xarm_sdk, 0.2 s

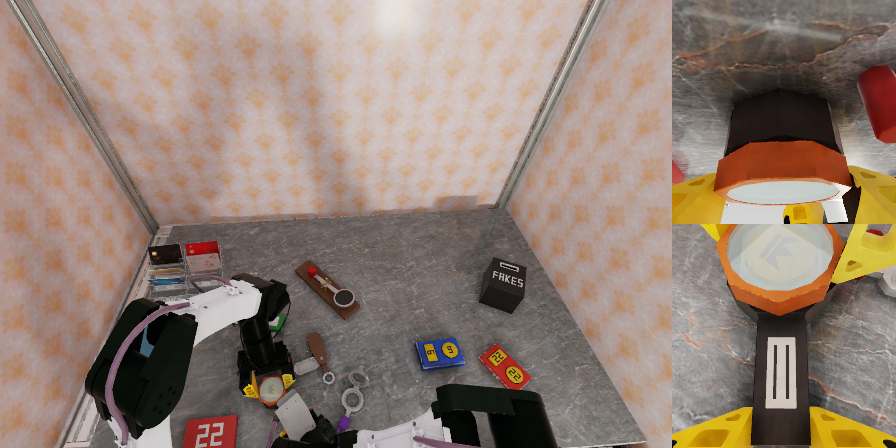R 133 89 15, 56 42 -71, 60 -80 1, 26. L 204 141 41, -47 -12 -88, 22 -97 1, 57. Camera -49 8 800, 69 -3 -72, -6 -100 -1
right.set_servo_cartesian([132.8, 89.3, 14.8, 179.2, -44.4, 37.6])
right.set_gripper_position(235)
left.set_servo_cartesian([203.8, 141.5, 41.4, 179.2, 28.7, 12.6])
left.set_gripper_position(517)

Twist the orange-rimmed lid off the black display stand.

right.set_servo_cartesian([132.8, 89.2, 14.8, 179.2, -44.4, 37.6])
right.set_gripper_position(140)
left.set_servo_cartesian([204.5, 138.9, 41.2, 179.8, 30.1, 29.3])
left.set_gripper_position(417)
